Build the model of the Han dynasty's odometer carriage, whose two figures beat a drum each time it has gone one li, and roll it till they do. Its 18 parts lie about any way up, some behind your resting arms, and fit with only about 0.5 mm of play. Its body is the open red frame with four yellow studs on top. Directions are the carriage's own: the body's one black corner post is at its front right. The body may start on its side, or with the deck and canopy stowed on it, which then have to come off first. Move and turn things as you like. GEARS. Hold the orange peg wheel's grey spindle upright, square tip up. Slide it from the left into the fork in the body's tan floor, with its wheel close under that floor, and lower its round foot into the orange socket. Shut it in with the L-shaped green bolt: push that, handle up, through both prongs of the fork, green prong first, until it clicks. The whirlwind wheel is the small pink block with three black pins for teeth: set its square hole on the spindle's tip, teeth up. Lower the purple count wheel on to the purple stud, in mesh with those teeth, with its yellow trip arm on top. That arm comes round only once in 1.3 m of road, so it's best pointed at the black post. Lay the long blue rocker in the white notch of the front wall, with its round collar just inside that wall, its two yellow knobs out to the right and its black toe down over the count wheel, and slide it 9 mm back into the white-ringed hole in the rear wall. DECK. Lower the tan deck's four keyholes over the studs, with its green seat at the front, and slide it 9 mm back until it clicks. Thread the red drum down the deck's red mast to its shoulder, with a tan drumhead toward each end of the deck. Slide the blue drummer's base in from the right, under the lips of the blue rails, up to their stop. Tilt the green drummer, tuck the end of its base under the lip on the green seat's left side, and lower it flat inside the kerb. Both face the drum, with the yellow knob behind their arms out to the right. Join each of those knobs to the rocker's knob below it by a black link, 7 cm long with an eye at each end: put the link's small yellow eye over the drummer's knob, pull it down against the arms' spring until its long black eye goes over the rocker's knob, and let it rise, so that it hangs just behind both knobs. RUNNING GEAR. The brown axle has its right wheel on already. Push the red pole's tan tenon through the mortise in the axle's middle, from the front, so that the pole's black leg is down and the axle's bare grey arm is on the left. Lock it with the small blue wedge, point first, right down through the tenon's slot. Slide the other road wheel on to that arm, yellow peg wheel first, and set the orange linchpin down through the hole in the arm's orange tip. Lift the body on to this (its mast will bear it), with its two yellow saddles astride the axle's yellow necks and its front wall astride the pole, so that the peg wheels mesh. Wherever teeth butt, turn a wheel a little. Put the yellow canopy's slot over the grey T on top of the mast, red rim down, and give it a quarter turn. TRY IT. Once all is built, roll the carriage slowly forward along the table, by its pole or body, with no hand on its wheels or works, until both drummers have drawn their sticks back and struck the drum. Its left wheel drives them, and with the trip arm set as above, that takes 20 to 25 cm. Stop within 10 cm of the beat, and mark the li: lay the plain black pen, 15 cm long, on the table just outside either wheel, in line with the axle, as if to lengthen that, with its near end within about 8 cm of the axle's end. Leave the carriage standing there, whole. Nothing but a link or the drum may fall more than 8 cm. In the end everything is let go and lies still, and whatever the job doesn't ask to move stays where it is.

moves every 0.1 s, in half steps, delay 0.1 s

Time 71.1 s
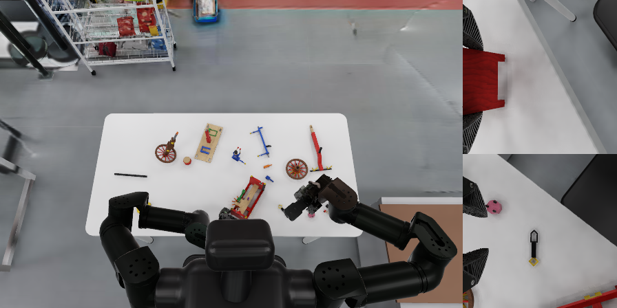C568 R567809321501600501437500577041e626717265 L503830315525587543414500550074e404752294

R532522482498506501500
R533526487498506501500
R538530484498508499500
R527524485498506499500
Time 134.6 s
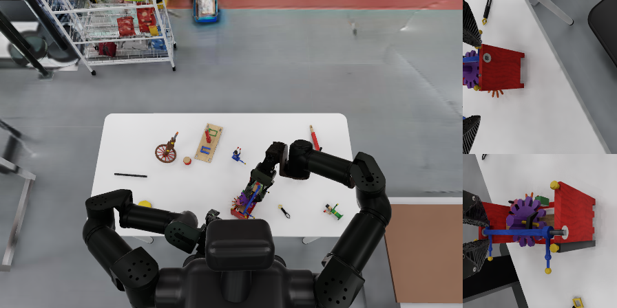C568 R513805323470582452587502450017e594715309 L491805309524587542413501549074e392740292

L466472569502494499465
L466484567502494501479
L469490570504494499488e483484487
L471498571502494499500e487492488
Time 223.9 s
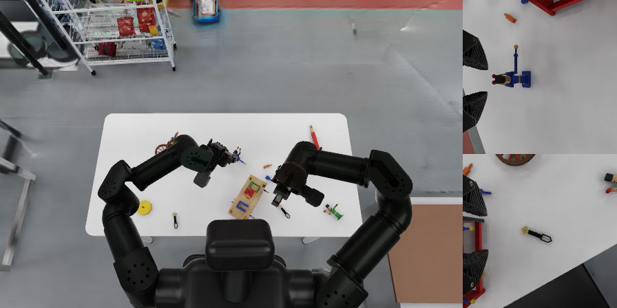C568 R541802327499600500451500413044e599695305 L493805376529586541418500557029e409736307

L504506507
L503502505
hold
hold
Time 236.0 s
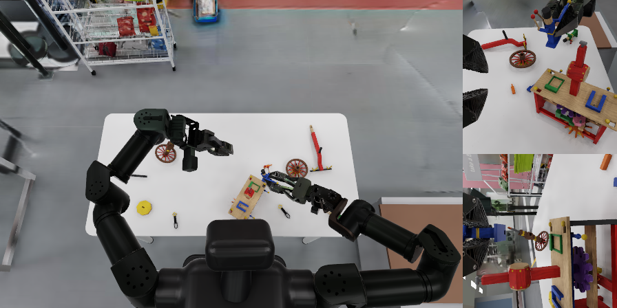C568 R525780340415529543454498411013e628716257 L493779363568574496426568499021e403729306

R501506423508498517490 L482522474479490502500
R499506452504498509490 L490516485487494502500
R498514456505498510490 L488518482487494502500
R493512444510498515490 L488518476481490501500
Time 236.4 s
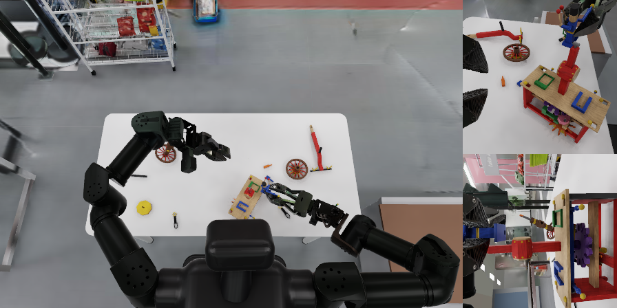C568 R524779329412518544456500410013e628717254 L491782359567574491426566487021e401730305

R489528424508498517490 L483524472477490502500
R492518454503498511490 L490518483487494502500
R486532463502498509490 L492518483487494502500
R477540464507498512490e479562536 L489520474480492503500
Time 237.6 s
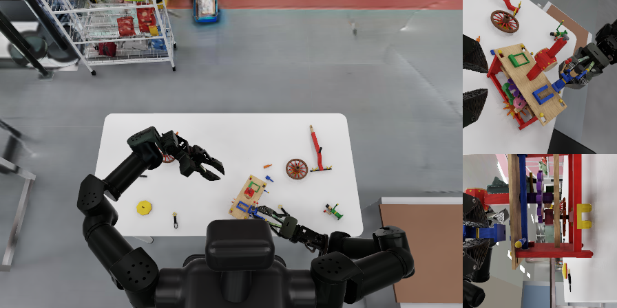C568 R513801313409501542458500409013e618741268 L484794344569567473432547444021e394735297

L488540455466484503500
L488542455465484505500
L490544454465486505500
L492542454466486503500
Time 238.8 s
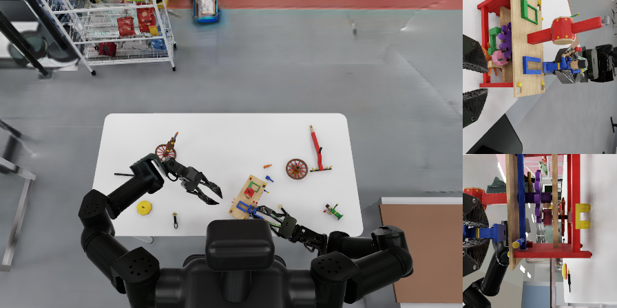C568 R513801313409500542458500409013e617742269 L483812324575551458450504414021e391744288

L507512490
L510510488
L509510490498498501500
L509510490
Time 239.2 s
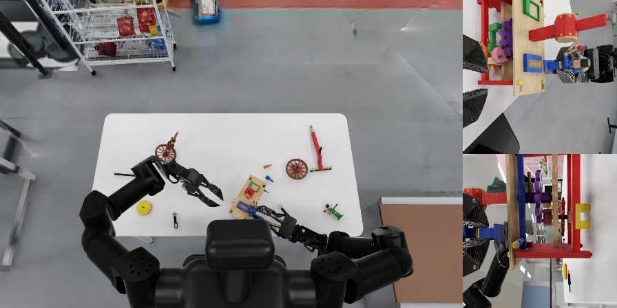C568 R513801313409500542458500409013e617742269 L484814322576550458451502413021e391745287

L507508491496500499500
L504506495
L503504497
hold
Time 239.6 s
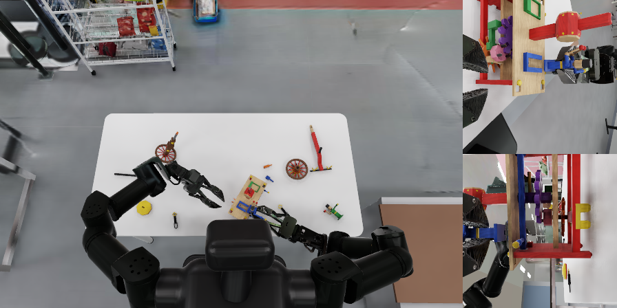C568 R513801313409500542458500409013e617742269 L485815322576549458451501413021e392746287

hold
L509508492
L519514485
L527520479
L529522477
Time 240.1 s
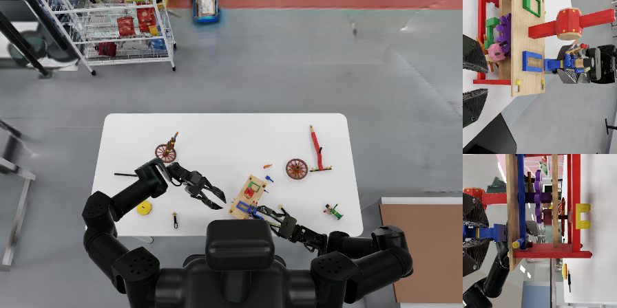C568 R513801313409500542458500409013e617742269 L488817320576549458451501413021e392747287

L519516485
L517512486
L518512488
L518512487
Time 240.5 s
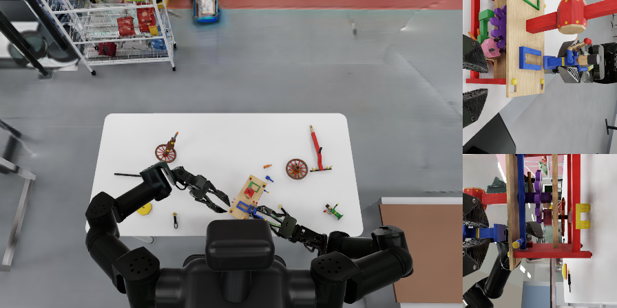C568 R513801313409500542458500409013e617742269 L491819317576549457451501413021e394748287

L510508493
L510508495
L510510495
L511510491
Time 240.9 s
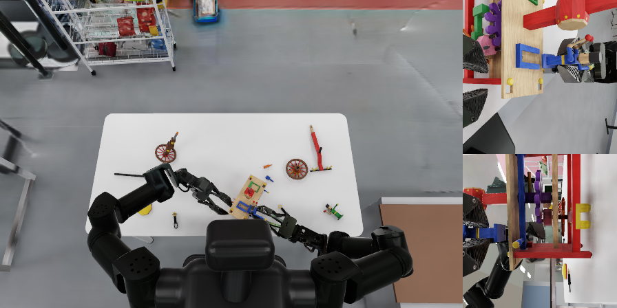C568 R513801313409500542458500409013e617742269 L494821315576549457451501413021e395750288

L508508494
L508506494
L510506495
L507506496499500502479
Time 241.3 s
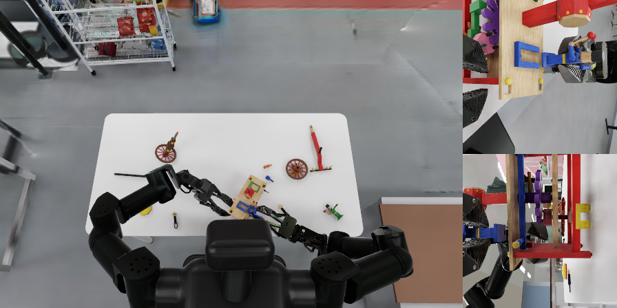C568 R513801313409500542458500409013e617742269 L496822315576549457451500413021e395750288

L503504497499500502479
L501502498500500500485
L501500498500500500493
L500500500500500500493
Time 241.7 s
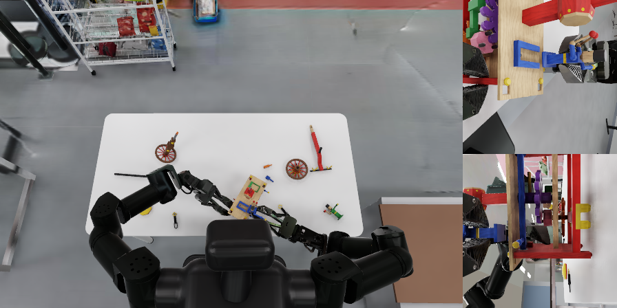C568 R513801313409500542458500409013e617742269 L496823314576549457451500413008e396750288

L500500500500500500493
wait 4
R502498501501498502490
R504498499
hold
hold
hold
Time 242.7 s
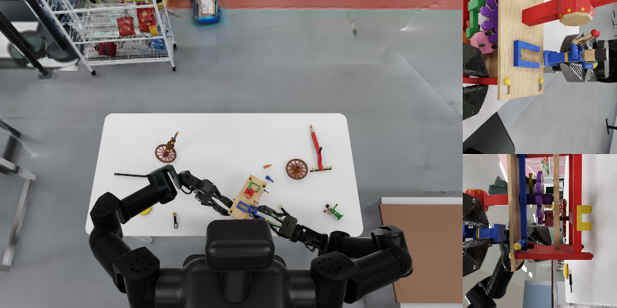C568 R513801313409499542458500409013e617742269 L496823314576549457451500413008e396750288

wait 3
R498502499
R498506499
R500508500
R499510502
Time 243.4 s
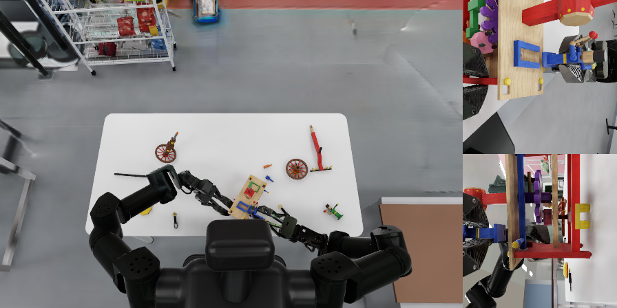C568 R513802313409499541459500409013e616743269 L496823314576549457451500413008e396750288

R499508502
R497506503
R496504505
R494502505
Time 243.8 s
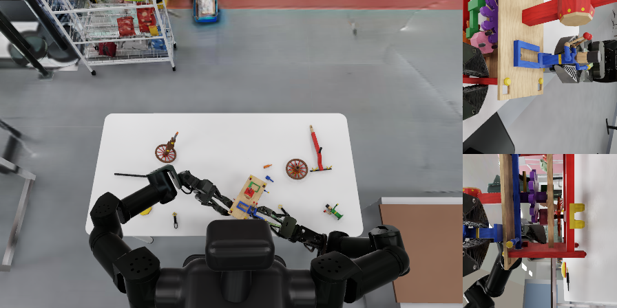C568 R513803313409499541459500409013e616744270 L496823314576549457451500413008e396750288

R494500505
R494500505
R496500505
R498500506
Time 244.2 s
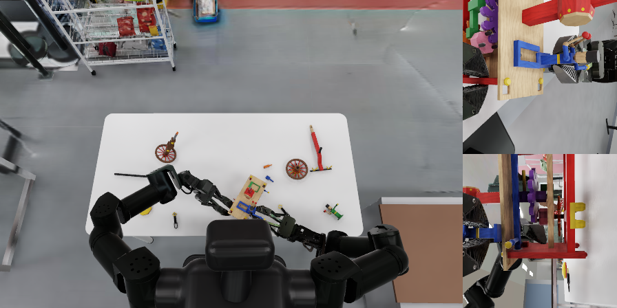C568 R512803314409499541459500409013e615745270 L496823314576549457451500413008e396750288

R500500508
R500500508500504500490
R498500508500508500490
R494500507500510500490
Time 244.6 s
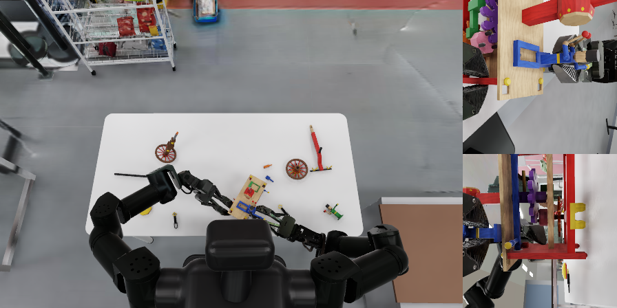C568 R512803314409499542458500409013e615745270 L496823314576549457451500413008e396750288

R492500506501510498490
R492502506501510498490
R494502505501506498490
R497504503 L503500497
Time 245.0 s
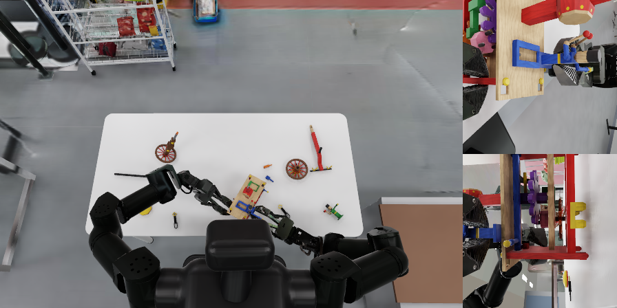C568 R511803314412499548452500412013e615745269 L496823315576550457451500413008e395750288

R497504503 L505500497
R499504504 L505500497
R499504504 L505500497
R499504504 L505500497
R499504504 L505500497
R499504504 L505500497
R499504504 L505500497
R499504504 L505500497
R499506504 L505500497
R499504504 L505500497
R499504504 L505500497
R500504500 L505500497
R502502499 L505500497
R504502499 L505500497
R505500497500500500490 L505500497
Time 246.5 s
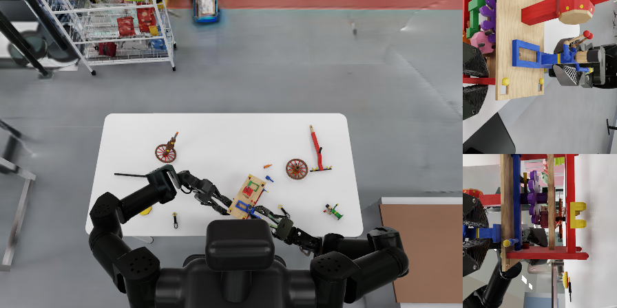C568 R511803314413499549451500413013e615745269 L496823315576550457451500413008e395750288

R503500497 L503500497
hold
hold
hold
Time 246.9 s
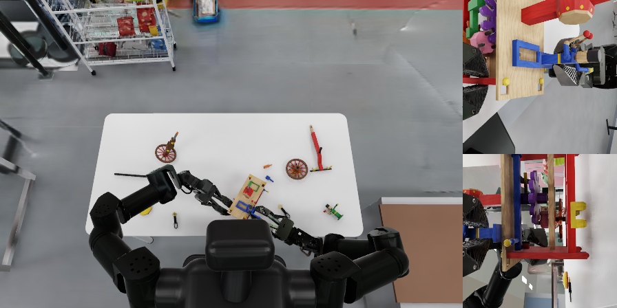C568 R511803314413499549451500413013e615745269 L496823314576549457451500413008e396750288

R504502501503500503490
R508502502505500506490
R503504505
R496502505
R494500505
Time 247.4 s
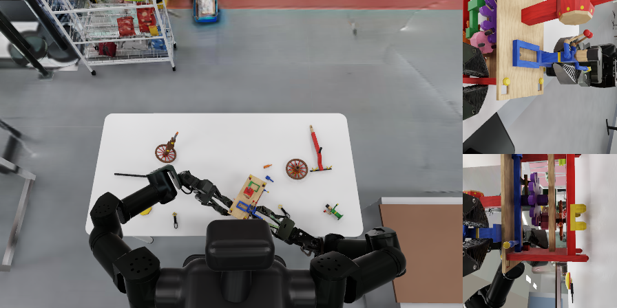C568 R512803314413496548452500413013e614747269 L496823314576549457451500413008e396750288

R494500505
R494500507
R492500506
R492500506
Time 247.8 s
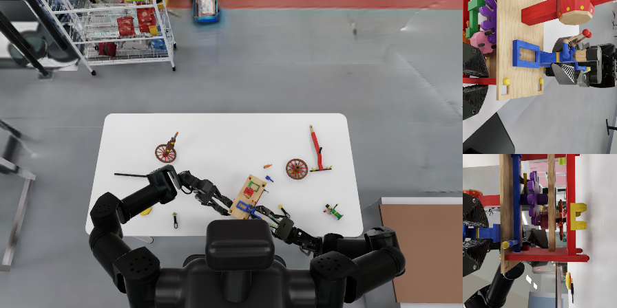C568 R511803315413496548452500413013e614747269 L496823314576549457451500413008e396750288

R492500506
R492500506
R494500505
R497500503
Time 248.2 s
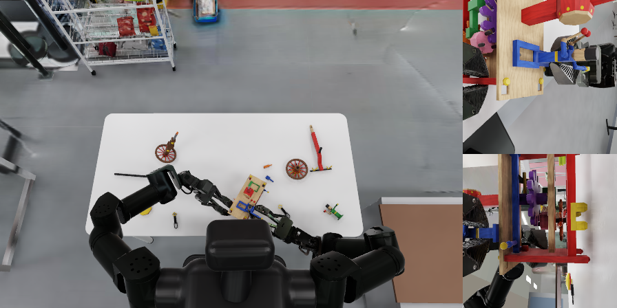C568 R510803315413496549451500413013e614748270 L496823314576549457451500413008e396750288

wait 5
R495500503
R490500505
R488500507
R490500507
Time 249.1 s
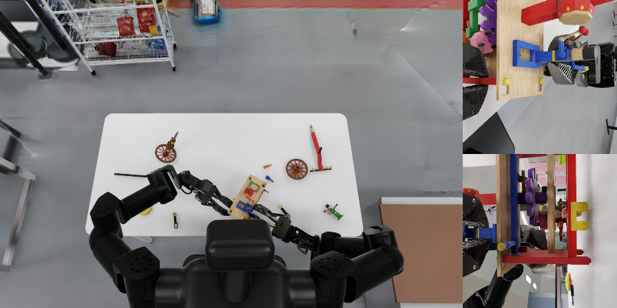C568 R509803316413496548452500413013e613748270 L496823314576549457451500413008e396750288

R490500505
R490500505
R490498505
R490498505
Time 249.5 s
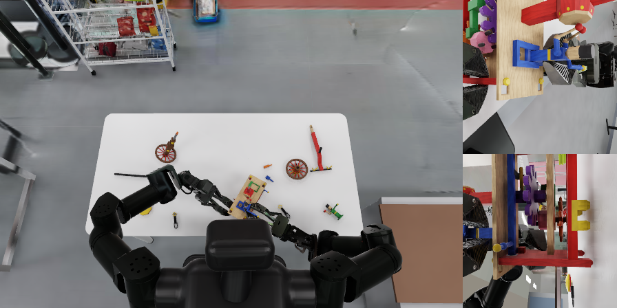C568 R506803317413496548452500413013e612749271 L496823314576549457451500413008e396750288

R491498504
R491498504
R493498504
R491498504
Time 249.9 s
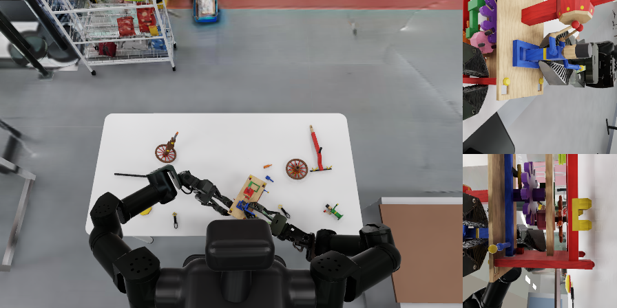C568 R505803318413496549451500413013e611749272 L496823314576549457451500413008e396750288

R491498504
R493498504
R496498501
R498498499
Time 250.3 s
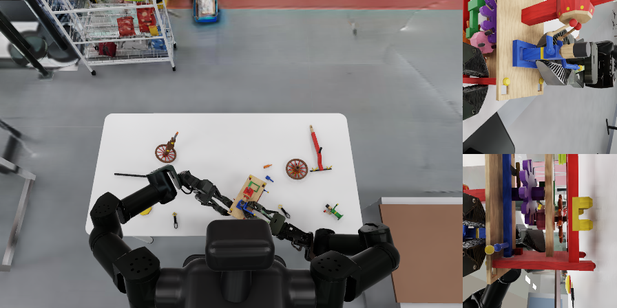C568 R503803319413496549451500413013e611749273 L496823314576549457451500413008e396750288

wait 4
R500500500501500498514
R500500500501500498511
R500498500500500500509
hold
hold
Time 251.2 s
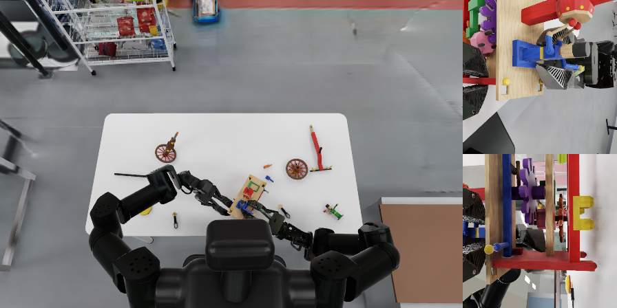C568 R503803319413496549451500413022e611749273 L496823314576549457451500413008e396750288

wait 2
R510502495
R515502490
R525504484
R526504482
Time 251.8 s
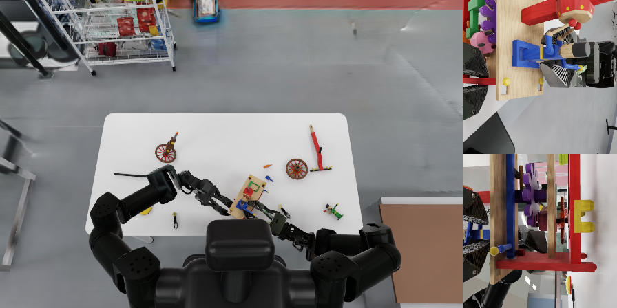C568 R506802318413496549451501413022e612748272 L496823314576549457451500413008e396750288

R521506485
R514504487
R514504487
R514504487
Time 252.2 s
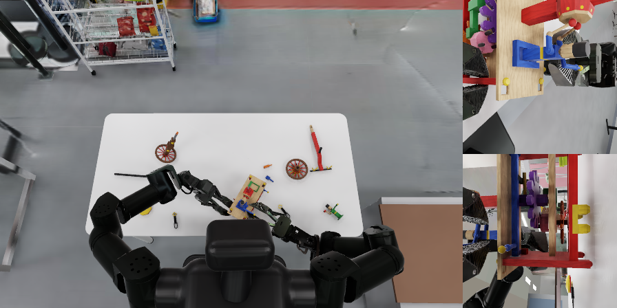C568 R509803317413496549451501413022e613748270 L496823314576549457451500413008e396750288

R514504487
R512504489
R512504489
R512504489
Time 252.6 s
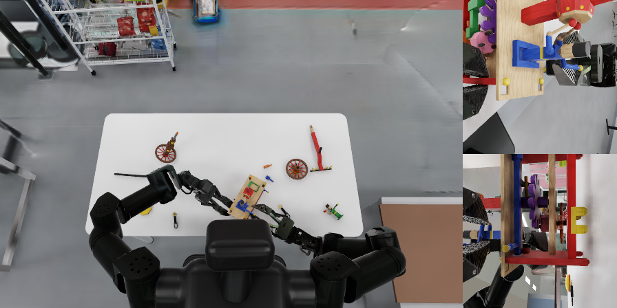C568 R512803315413496549451501413022e614747269 L496823314576549457451500413008e396750288

R507504491
R502504492
R500502494
R499502496
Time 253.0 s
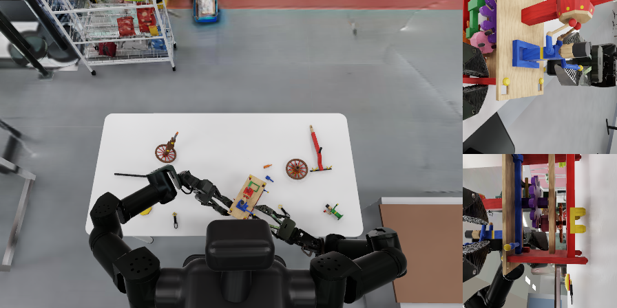C568 R513803314413496549451501413022e615747268 L496823314576549457451500413008e396750288

R499502496
R499502496
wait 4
R505498497
R510496495
R517496490
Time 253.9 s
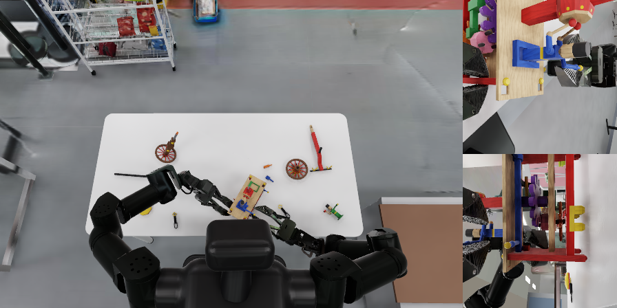C568 R514803313413496549451501413022e615746268 L496823314576549457451500413008e396750288

R522494488
R529492485500500500505
R532490482500500500505
R539490480
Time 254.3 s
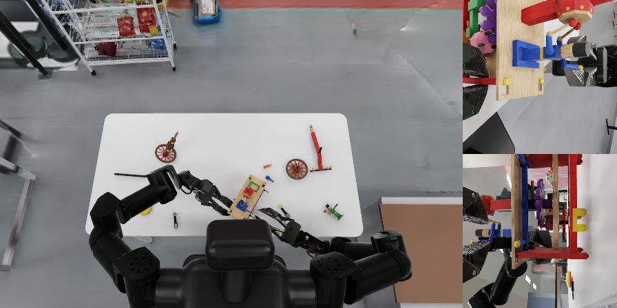C568 R518801311413496549451501413024e617744266 L496823314576549457451500413008e396750288

R544488477
R554490478496502493500
R562492478491502487500
R572492489485504481500
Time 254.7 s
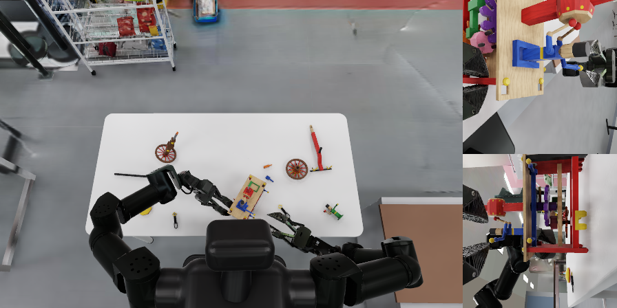C568 R530799305413501548452500413026e623735259 L496823314576549457451500413008e396750288

R573494498481506474500
R547492503488506482500
R543490508488506484500
R554500509482504476500
